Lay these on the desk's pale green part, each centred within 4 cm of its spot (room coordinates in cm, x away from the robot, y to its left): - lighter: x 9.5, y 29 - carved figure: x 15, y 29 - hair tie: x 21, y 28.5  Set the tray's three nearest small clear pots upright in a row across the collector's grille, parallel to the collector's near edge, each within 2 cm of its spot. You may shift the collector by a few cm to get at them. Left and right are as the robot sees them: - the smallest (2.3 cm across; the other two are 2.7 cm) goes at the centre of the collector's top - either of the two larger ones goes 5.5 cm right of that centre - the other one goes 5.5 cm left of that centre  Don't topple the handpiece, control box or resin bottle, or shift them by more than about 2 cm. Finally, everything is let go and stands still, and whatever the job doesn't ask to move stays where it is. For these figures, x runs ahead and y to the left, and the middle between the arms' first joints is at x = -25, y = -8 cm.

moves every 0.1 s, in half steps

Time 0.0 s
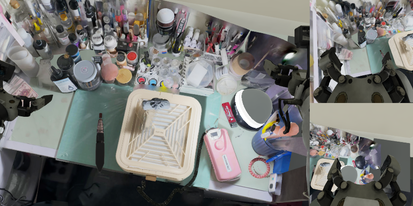C573 R579681333501562578600501498121e588690223 L424706329531560574593499462121e424699213

L516504499497506505500
L532510498495514507500
L551512499494522511491
L560518498490526514491e460490517
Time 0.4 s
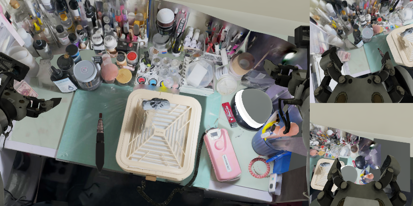C573 R579681333501562578600501498120e588690223 L432708329535565568588503452116e422699215

L567516499490528514488e451488523
L564520497491528516493
L566518497491526516491
L566518497490528514494e462482541
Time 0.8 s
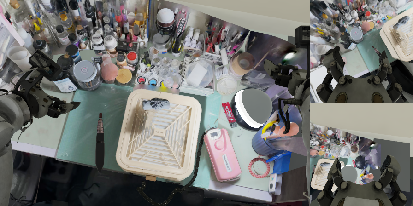C573 R579681333501562578600501498120e588690223 L446712328540573556576507436103e416696221

L567516499490528514491e453476547
L561518500491528518494
L566518497491528516491
L567516499490528514493e480474560
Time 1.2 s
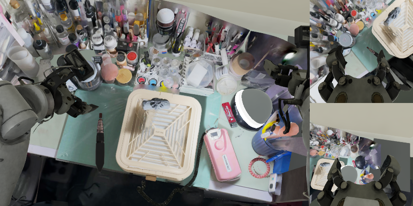C573 R579681333501562578600501498120e588690223 L459715327542581542562509422093e412693231

L567516499490528514490e477468565
L559518500491526518494
L564518497491526516491
L569516498490528514494e512470567
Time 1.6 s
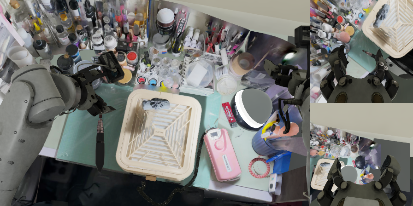C573 R579681333501562578600501498120e588690223 L472719326540587528545508411082e412688243

L569514498490528514491e510462569
L559516502493528516493
L563516499491528516490
L562514497490524514494e537464561
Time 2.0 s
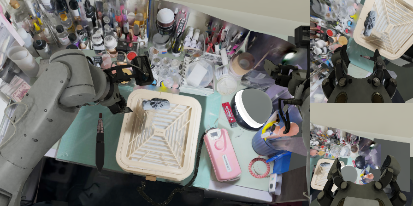C573 R579681333501562578600501498120e588690223 L485723326535593514526505403070e417682255

L541506501495516509500e510464545
L527508503497514509494
L527510501495512509494
L534508498495512507500
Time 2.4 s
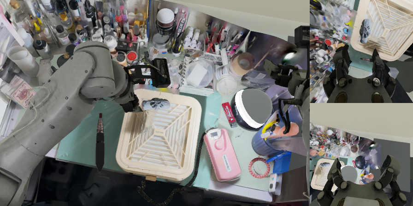C573 R579681333501562578600501498120e588690223 L492724326530595508516504401064e422676262

L528506499497512505500e510464533
L516504499497508505500e493460532
L505504505499504506500
L509504503499504504500
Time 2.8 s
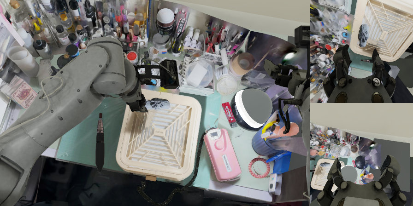C573 R579681333501562578600501498120e588690223 L495725326528596505510502401063e423671267

L514504500498506502500e503474520
L516502499498506502500e502466524
L507502503499506506500
L507504503499504504500
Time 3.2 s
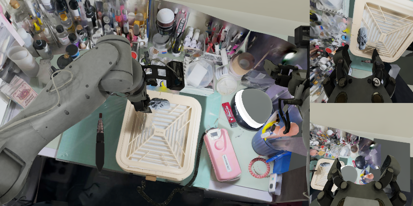C573 R579681333501562578600501498120e588690223 L498726326526596502506501400063e424667271

L506502501
Le497486509
Le495486507
L496500503
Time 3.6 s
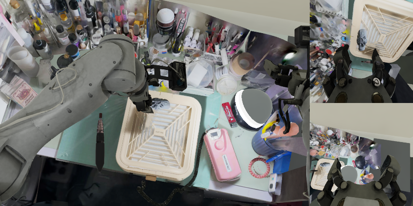C573 R579681333501562578600501498120e588690223 L499726325526597502505500400063e425665272

hold
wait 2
L506520497500502502493
L511540496498504502493
L513544492498504502495
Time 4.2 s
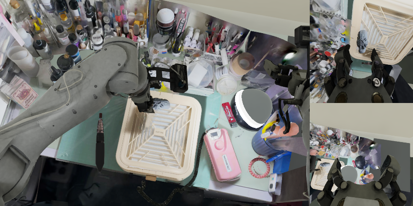C573 R579681333501562578600501498120e588690223 L500731326525597502504501400057e426666272

L507536493e503490506
L503530495e497486509
L494528501
L494528503
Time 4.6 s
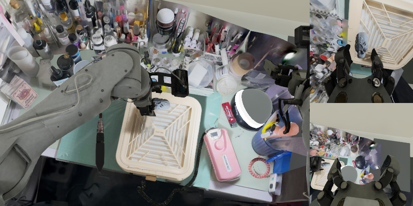C573 R579681333501562578600501498120e588690223 L501737325525597502504501400056e427665272

L498528498
L501518496498502500460
L503506495498502500460
L504500497500500500463
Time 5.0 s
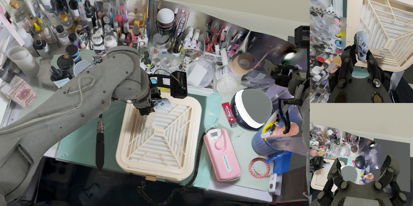C573 R579681333501562578600501498120e588690223 L500739325524597501504500400024e428666272

L504500497500500500482
L504502497500502500484
L502502498500502500484
L502500498500502500484
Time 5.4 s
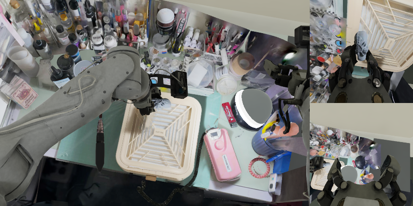C573 R579681333501562578600501498120e588690223 L500739325524597501504500400023e428665272

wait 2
L499478496
L495456497
L487436504
L481430505e464458516
